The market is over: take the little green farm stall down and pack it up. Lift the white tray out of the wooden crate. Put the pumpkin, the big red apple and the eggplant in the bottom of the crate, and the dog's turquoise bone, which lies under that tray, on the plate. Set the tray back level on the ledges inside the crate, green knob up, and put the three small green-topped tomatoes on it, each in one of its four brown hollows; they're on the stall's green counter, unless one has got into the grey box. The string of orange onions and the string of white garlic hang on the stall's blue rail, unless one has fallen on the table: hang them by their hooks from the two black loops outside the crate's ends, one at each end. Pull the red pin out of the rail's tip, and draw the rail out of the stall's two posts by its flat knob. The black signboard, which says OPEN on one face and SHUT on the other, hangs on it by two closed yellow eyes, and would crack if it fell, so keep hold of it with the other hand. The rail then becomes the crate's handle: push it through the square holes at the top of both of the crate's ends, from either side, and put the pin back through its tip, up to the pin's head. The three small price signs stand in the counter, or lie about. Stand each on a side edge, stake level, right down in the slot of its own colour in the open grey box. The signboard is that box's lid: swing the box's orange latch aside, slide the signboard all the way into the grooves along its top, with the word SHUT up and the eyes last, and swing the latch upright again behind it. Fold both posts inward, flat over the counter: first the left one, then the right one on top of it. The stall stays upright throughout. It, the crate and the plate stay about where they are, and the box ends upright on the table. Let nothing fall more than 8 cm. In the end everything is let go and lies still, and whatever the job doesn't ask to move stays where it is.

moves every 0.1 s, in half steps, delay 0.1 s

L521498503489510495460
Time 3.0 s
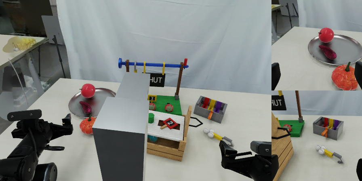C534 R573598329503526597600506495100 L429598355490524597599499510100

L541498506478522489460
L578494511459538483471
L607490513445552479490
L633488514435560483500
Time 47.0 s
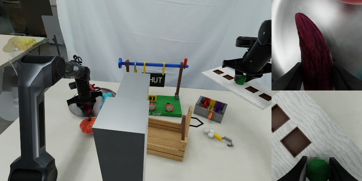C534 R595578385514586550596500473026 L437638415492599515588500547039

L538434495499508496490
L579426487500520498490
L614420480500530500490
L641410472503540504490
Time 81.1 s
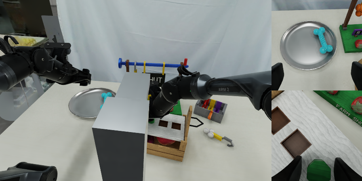C534 R512613371474586544586500552041 L446577382512567573599499485091

R503504495
R503504495
R503504495
R504504497
hold
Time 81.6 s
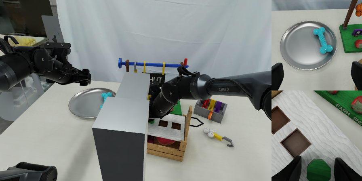C534 R513613371474586544586499552041 L446577382512567573599499485091

hold
hold
hold
R505480489 L522516513488506500471
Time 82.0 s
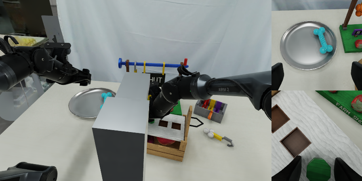C534 R513613371474586543586499552041 L446577382512567573599499485091

R509460479 L542530526478512499471
R519444475 L575552548464520501484
R525438476502502500500 L602576562452526503500
R549434487507502495500 L621588568450530505500
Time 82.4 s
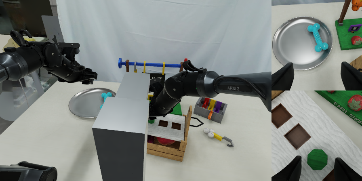C534 R515607368475587543586499551041 L452582388515575564598498479063

R572430498513502490500 L627594567452530507500
R610422509519506489500 L630598565459536512500
R637418511523510491500 L630600561466540517500
R652426501520522497500 L622598551476544517500
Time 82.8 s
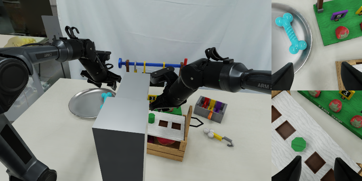C534 R530593368480583552587491548041 L475600403520591538592496461063

R654436488517530504500 L613596543484544516500
R660452472514546510500 L594582533493538511500
R664462461512556516500 L580570525497532506500
R663470453515562518500 L555554519498520502500
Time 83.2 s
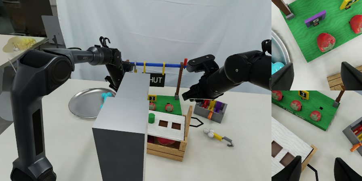C534 R554583366489577562595489530041 L489613409519594528583500444063

R660474449519566520500 L538544515500512500500
R637478453520560513500 L521526507
R617478459522554511500 L515512504
R587480474519540507500 L514502500
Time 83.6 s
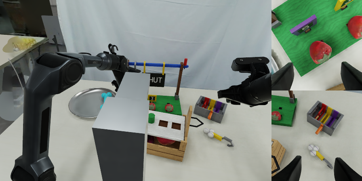C534 R580580357507572569600496494041 L493620411519594526580501439063

R566484483517530504500 L512502498
R533488493512516502500 L512502498
R516492500508508501500 L512502498
R506494503506504501500 L512500498
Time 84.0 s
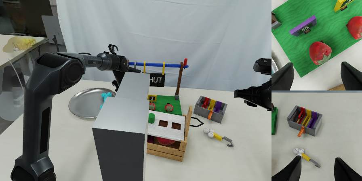C534 R590578353517567572598499479041 L493621411520594526579500439063

R505494503506504501500 L508500499
R505494503506504501500
R505494505
R503494504
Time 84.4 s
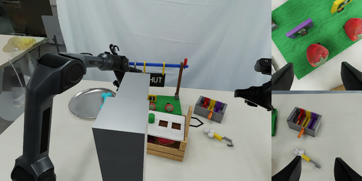C534 R590578353517567573597500477041 L495620411521594526579500438063

R502496502
hold
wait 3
L503520506
L510538511
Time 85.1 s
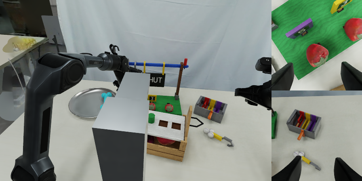C534 R590577353517566574597500477041 L495621411521594526579500438063

L512554516
L515558520
L515548518
L512538516
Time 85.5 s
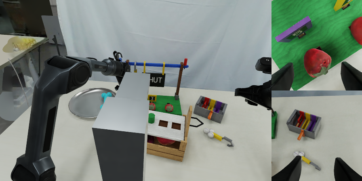C534 R590577353517566574597500477041 L496631413520595525579500438063

L510520511
L507506509
L505498505
L503496504
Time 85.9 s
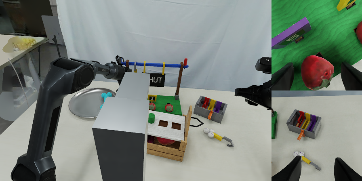C534 R590577353517566574597500477041 L497634414520595525579500438063

L503498504504500497463
L503498504502500498463
L500498500502500498478
L498500498500500500488
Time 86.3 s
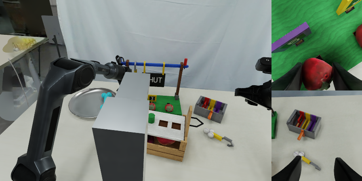C534 R590577353517566574597500477041 L498633415521594526579500438038

L498500498500500500489
L498500498500498500489
L498500498500498500489
hold
hold
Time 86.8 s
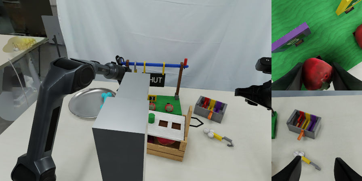C534 R590577353517566574597500477041 L498634415521594526579500438037

hold
hold
L500476498
L500454498
L505434475496510503490
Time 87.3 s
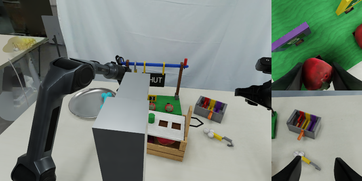C534 R590577353517566574597500477041 L498632415521594526579499439037

L512422454494522503490
L521406418497542505490
L527392391501560504490
L527400363503574504490
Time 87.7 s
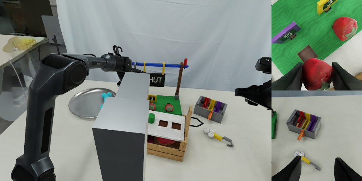C534 R590577353517566574597500477041 L499619407523595523570500429037

L521416348503584506490
L512446353501580504490
L507466364498574502490
L503486393494556499490
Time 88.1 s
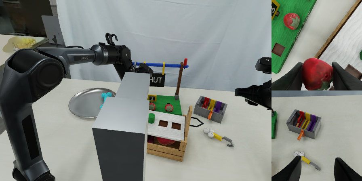C534 R590577353517566574597500477041 L503605385530594514534503406037

L502496417494540499490
L503526451494522499490
L502550473496512501490
L503556492498506500490
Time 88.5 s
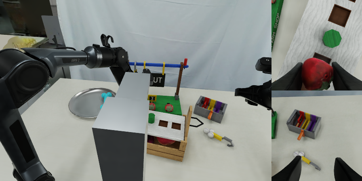C534 R590577353517566574597500477041 L503605373533594505514500401037

L506554499
L506536501
L506522499
L506510499498502498514
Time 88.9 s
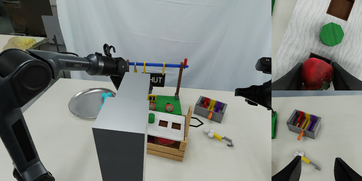C534 R590577353517566574597500477041 L503612372533594505513501401037

L506508499498502498510
L504508497498502500506
L504508497
L502506498
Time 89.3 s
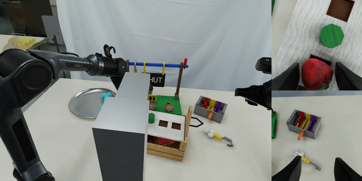C534 R590577353517566574597500477041 L503612372534594505512501401047

L502504500
hold
hold
hold
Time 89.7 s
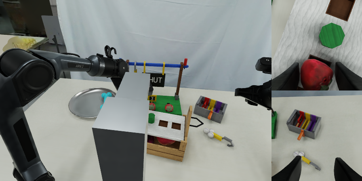C534 R590577353517566574597500477041 L503613372533594504512500401047

hold
L492476501
L484456500500498500500
L478438499
L471430498
L486444514499490496500
L504460528499482494500
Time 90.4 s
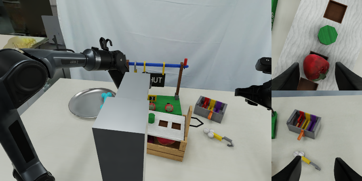C534 R590577353517565574597500477041 L502604372534594503512499401047

L538480557499466490500
L566494580496452488500
L591520600498444488500
L606538610502444488500
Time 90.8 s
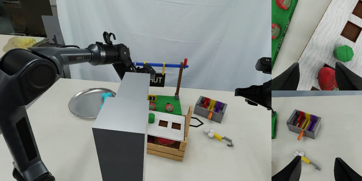C534 R590577353517566574597500477041 L509603381538592509529497404047

L606552610509450489515
L602560607510456488515
L585552591512466488508
L573542577514476488500
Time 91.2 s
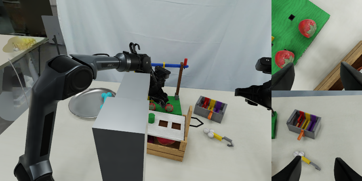C534 R590577353517565574597500477041 L528615399538590522555497416061

L550530554513486492500
L534524540509492495500
L515510524508496497500
L506498517506498497500
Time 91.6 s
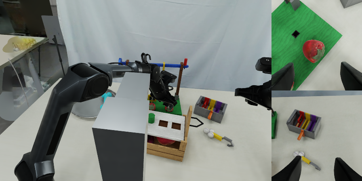C534 R590577353517565574597500477041 L535623405539588527559498419061

L504488512506498497500
L501486510
L501488510
L501488510
